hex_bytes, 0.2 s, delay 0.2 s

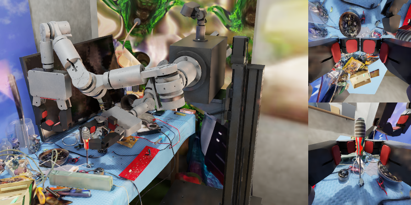R -301 706 1430, -63 11 -77, -77 -20 60, 3. L -435 675 1450, 0 100 0, 93 0 -38, 0. Camera 866, 0 34 94, 100 0 0

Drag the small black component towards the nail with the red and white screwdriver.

7FE8107DF800800800FFD800800800800800800FFF
